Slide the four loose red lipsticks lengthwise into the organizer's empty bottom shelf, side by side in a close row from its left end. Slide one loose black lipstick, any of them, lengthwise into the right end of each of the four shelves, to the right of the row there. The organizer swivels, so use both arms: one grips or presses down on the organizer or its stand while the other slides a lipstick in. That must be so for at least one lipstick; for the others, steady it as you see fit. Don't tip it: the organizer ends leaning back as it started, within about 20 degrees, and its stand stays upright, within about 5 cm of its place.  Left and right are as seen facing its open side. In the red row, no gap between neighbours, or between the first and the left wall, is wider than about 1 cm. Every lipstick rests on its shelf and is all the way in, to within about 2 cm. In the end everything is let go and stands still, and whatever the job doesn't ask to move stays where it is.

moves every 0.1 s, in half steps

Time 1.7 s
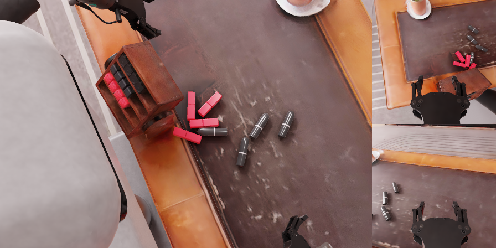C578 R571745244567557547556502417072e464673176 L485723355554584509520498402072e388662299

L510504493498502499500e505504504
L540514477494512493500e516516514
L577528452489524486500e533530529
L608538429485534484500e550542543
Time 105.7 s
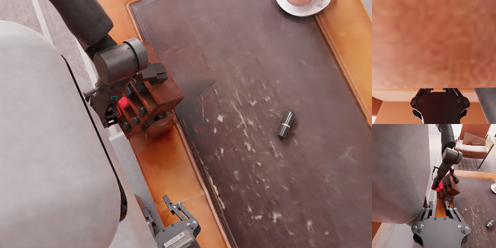C578 R490690257453542578585500552030e517621137 L452752307468593481549499413020e426645366

L525518514
L525520514
L525520514
L524518515
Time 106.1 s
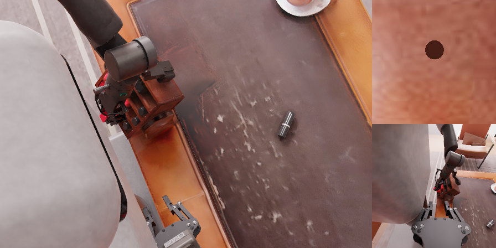C578 R490690257453542578585500552030e517621137 L455756309468593481549499413020e429647366

L517512510
L512510512
L511510514
L505508518
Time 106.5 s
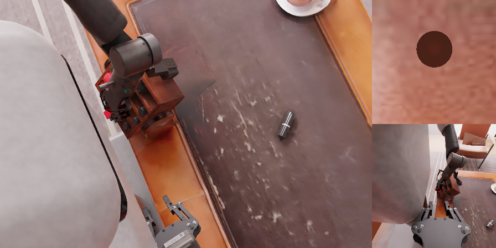C578 R490690257453542578585500552030e517621137 L457758311469593481550499413020e429648365

L500502515
L495500515
L495500515
L498500510
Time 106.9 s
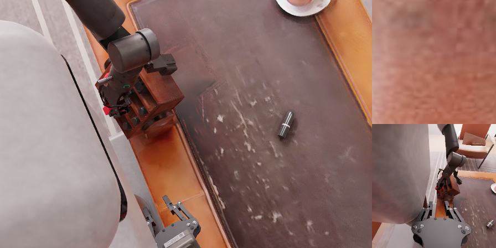C578 R490690257453542578585500552030e517621137 L456759314469593481550499413020e429646366

L499500506
L500500504497500501514
hold
L504500506
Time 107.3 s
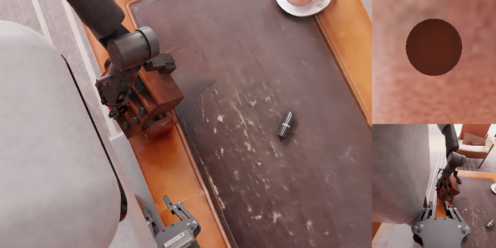C578 R490690257453542578585500552030e517621137 L455759314468593480549498413031e428646366

L505500503501500498493
L504500502501500498490
L500500500500500500493
hold
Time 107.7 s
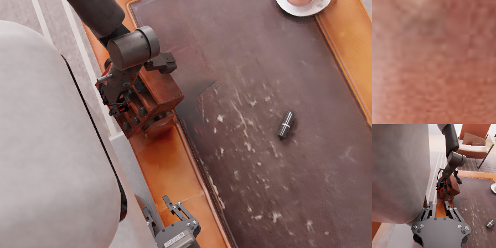C578 R490690257453542578585500552030e517621137 L456759314469593480550498413023e428646366

hold
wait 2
L507476479496508494508
L513452458493514486508
L535436439489518482505e490492502
